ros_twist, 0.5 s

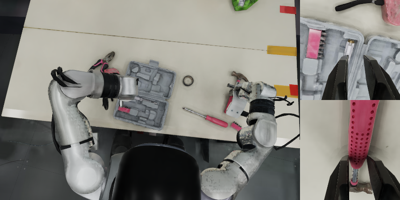R 328 -294 18, 22 -11 -97, 25 97 -5, 21. L 258 127 68, 14 16 -98, 98 14 17, 17. Camera 96 16 755, 21 2 -98, 14 -99 1

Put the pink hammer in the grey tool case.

right_twist: {linear: {x: 0.000, y: 0.000, z: 0.000}, angular: {x: 0.00, y: 0.00, z: 0.00}}
right_gripper: {position: 0.000}
left_twist: {linear: {x: 0.014, y: 0.080, z: 0.030}, angular: {x: -0.25, y: 0.03, z: 0.88}}
left_gripper: {position: 0.016}
